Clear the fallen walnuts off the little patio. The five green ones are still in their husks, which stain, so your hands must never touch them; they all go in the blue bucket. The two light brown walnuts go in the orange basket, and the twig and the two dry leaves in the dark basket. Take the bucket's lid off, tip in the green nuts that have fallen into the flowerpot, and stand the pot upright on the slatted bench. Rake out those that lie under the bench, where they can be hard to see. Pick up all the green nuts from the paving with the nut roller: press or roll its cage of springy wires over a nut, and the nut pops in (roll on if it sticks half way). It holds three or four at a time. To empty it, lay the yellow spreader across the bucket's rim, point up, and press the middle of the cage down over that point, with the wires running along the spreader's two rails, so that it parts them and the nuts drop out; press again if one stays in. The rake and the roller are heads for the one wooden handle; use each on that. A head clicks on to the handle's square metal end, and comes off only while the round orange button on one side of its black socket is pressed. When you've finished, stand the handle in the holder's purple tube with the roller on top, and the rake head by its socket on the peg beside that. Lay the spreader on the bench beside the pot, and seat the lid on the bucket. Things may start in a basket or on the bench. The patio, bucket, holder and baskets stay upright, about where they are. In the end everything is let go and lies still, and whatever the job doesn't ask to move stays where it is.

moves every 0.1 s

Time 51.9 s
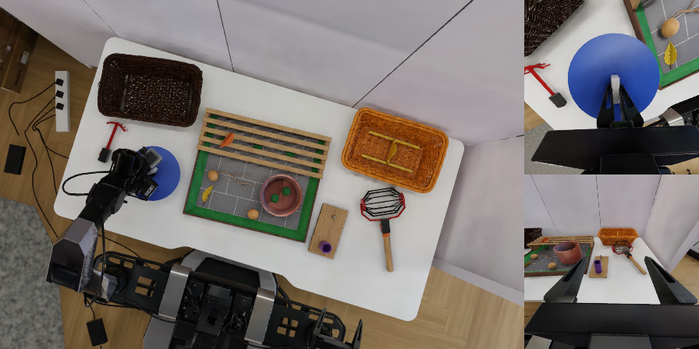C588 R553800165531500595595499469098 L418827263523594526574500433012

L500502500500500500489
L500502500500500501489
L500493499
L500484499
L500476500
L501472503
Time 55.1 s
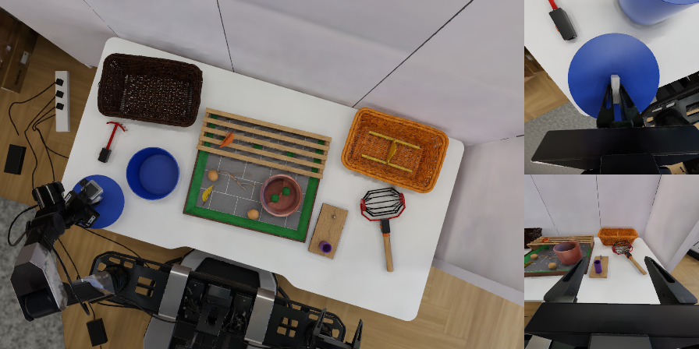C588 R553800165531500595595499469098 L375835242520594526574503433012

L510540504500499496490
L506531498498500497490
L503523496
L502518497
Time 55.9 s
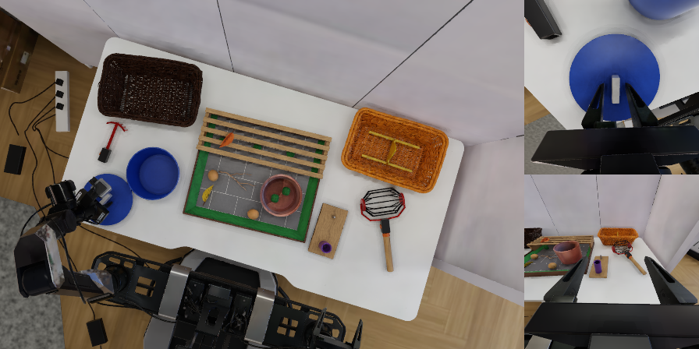C588 R553800165531500595595499469098 L376847243522594526574501433038

L501502497
L502502498
L501502498
L501502498
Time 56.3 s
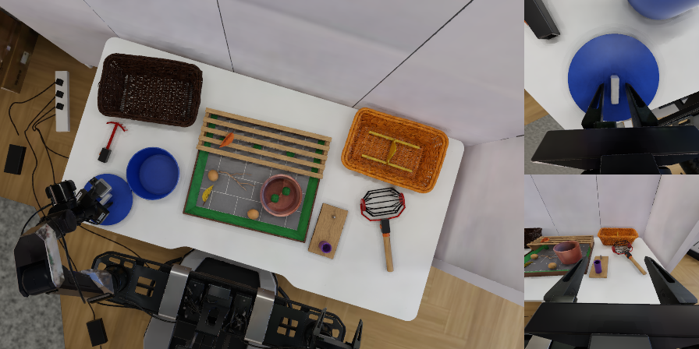C588 R553800165531500595595499469098 L377848243523594525574500433038

hold
hold
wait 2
L498488498
L496475496
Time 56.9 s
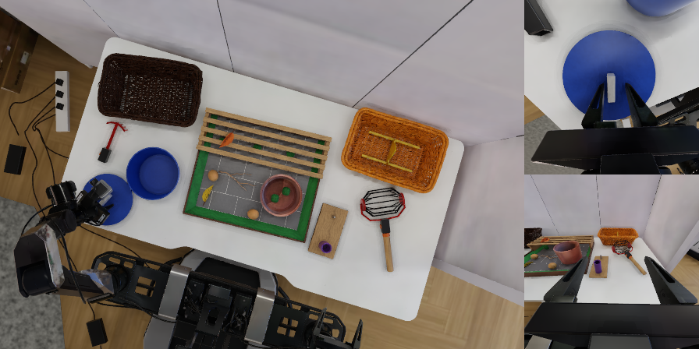C588 R553800165531500595595499469098 L377846241524594523574498433038

L504458502505500501500
L513448509509501501500
L531450517513503501500
L543456524516504501500
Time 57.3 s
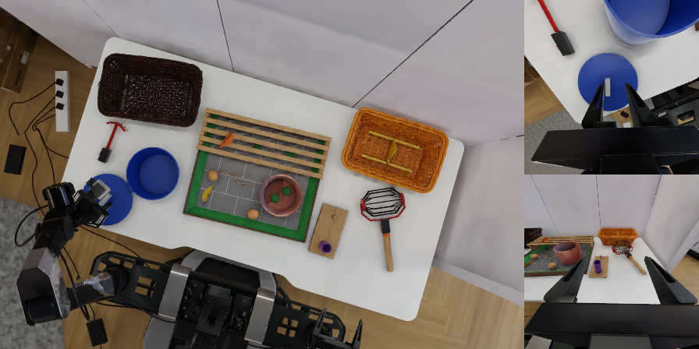C588 R553800165531500595595499469098 L384830244524592533574504433038

L551462525516506502500
L552462526516506502500
L556467526512506502500
L559471526508505502500
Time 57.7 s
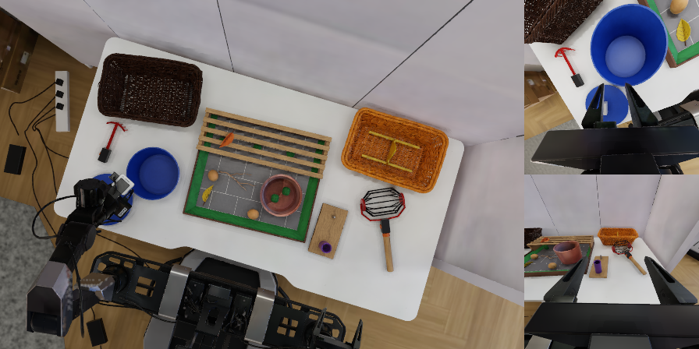C588 R553800165531500595595499469098 L404817254523585547571518432038

L562483524501504502500
L564494522495503503500
L564504522490502504500
L564509522487501503500
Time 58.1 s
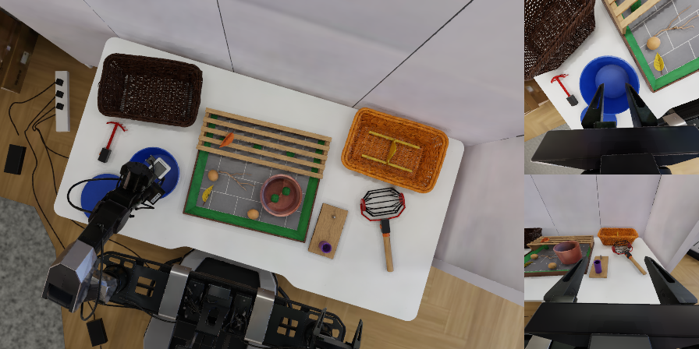C588 R553800165531500595595499469098 L427815263521590538570514430038

L563511525489501501500
L562510528493501498500
L561507531498502494500
L560506533502502492500
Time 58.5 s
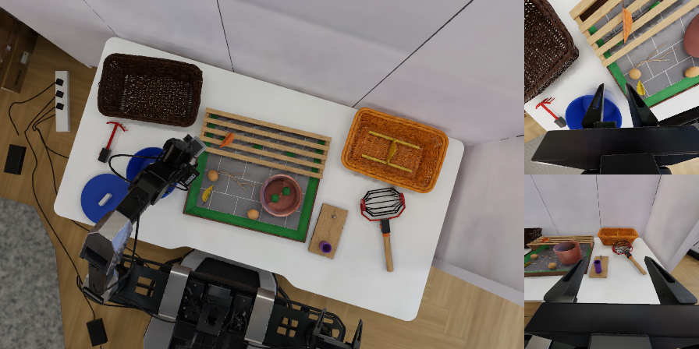C588 R553800165531500595595499469098 L450819274525592531570505429038

L553504532504502491500
L548504529504502491500
L534502521503501493500
L525501514502501496500
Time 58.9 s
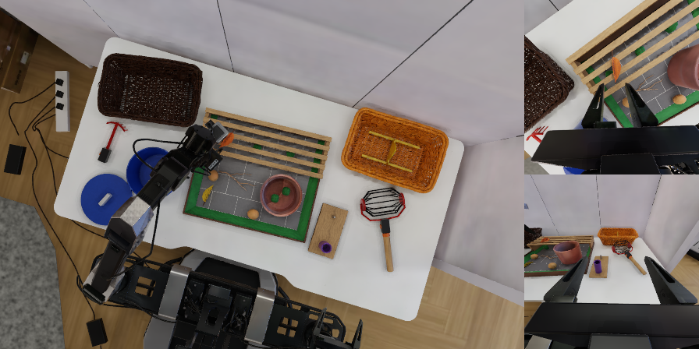C588 R553800165531500595595499469098 L466821284535587534569501428038

L513499506
L506497503
L501498500
L501498500
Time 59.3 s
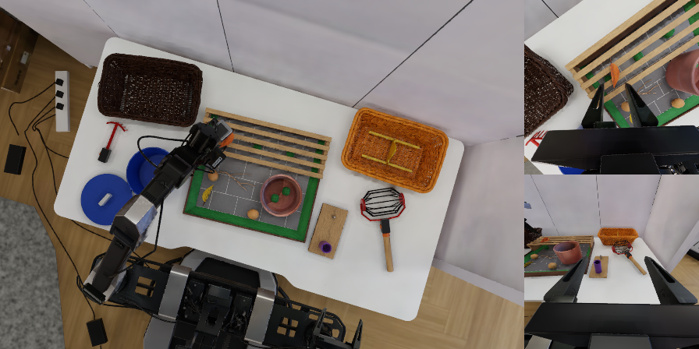C588 R553800165531500595595499469098 L468820285536587534569500427038

hold
hold
hold
hold
L504512502
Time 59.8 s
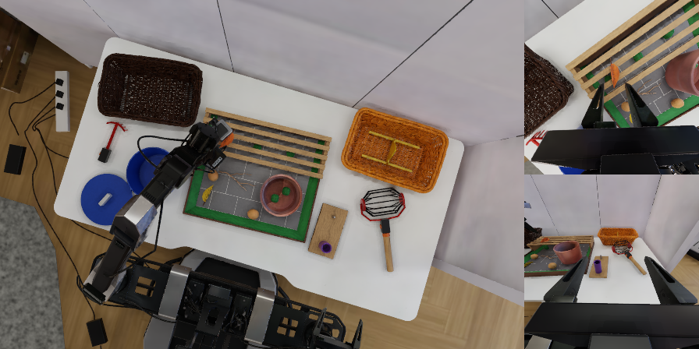C588 R553800165531500595595499469098 L469820285536587535569500427038

L508524505
L509533506
L509535505
L506526504
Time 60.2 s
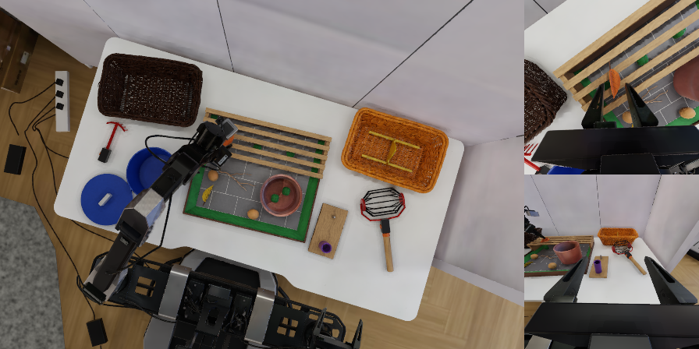C588 R553800165531500595595499469098 L472831287536587534569500427038

L505518503
L502509502501500500461
L501503502501500499461
L500501500500500500475
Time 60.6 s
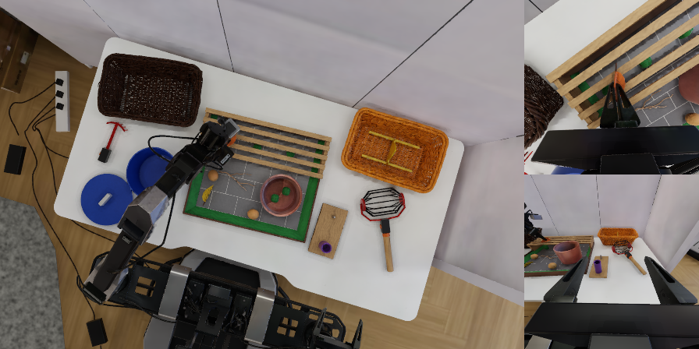C588 R553800165531500595595499469098 L473834288537586535568500427003

L499500500500500500495
L499504499
L499503500
L496489500
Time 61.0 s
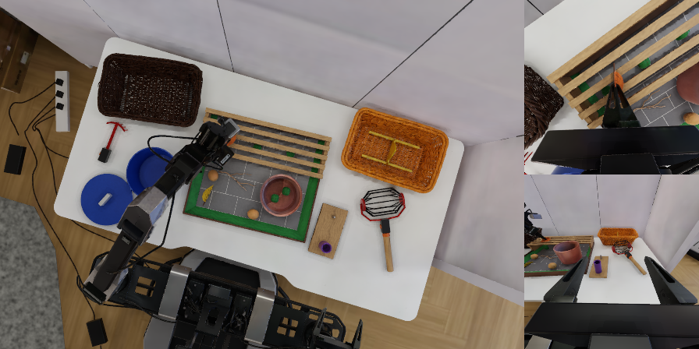C588 R553800165531500595595499469098 L473833288537586534568500427000

L493474501
L489469508
L486471517
L489482515
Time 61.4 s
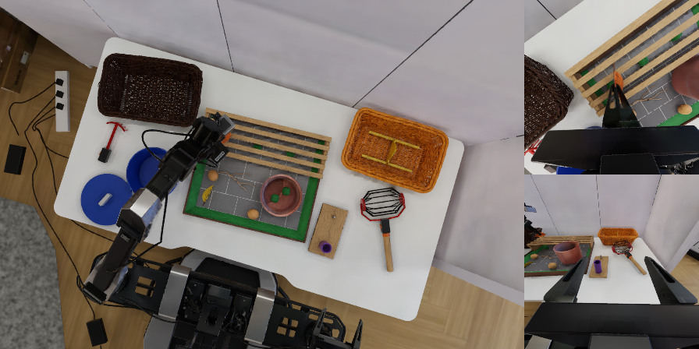C588 R553800165531500595595499469098 L469824290536587534568500427000

L495494508
L499498502
L501497500
L501496500
